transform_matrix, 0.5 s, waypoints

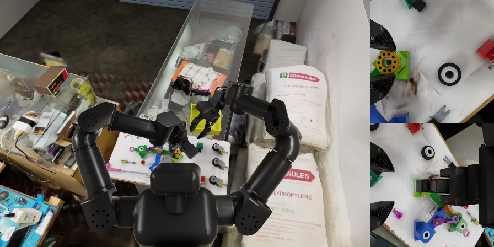R 408 -98 130, -34 46 -82, 81 59 0, 47. L 338 -4 58, 1 0 -100, -59 81 -1, 39. Camera -159 -7 1091, 55 -3 -84, -2 -100 3
right matrix: -0.485 0.807 -0.337 0.408 0.660 0.591 0.464 -0.098 0.573 0.002 -0.819 0.130; gripper: 0.047
left matrix: -0.805 -0.593 0.006 0.338 -0.593 0.805 -0.002 -0.004 -0.004 -0.006 -1.000 0.058; gripper: 0.039

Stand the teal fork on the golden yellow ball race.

right matrix: -0.485 0.807 -0.336 0.408 0.660 0.590 0.465 -0.098 0.574 0.003 -0.819 0.130; gripper: 0.048
left matrix: -0.804 -0.594 0.005 0.338 -0.594 0.804 -0.003 -0.004 -0.003 -0.005 -1.000 0.058; gripper: 0.055
